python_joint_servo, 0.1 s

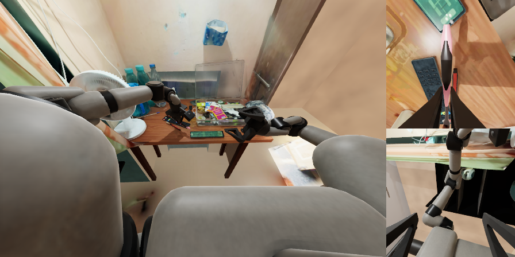R joints -4 74 -10 -125 134 66 -39, 362 -86 205, -4 95 30, -1 30 -95, 89. L joints -61 48 -60 -97 -17 -2 -75, 534 139 59, 6 -8 -99, -76 64 -10, 10. Torso joints 560. Base. Camera 64 62 461, 72 0 -70, 0 -100 0
right.servo_j([-0.072, 1.294, -0.174, -2.182, 2.337, 1.153, -0.682])
right.gripper.move(0.089)
left.servo_j([-1.071, 0.839, -1.040, -1.700, -0.290, -0.040, -1.309])
left.gripper.move(0.010)
torso.move(0.560)
base.move(0.000, 0.000, 0.000)

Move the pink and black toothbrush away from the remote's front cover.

left.servo_j([-1.073, 0.882, -1.068, -1.786, -0.245, 0.196, -1.316])
left.gripper.move(0.000)
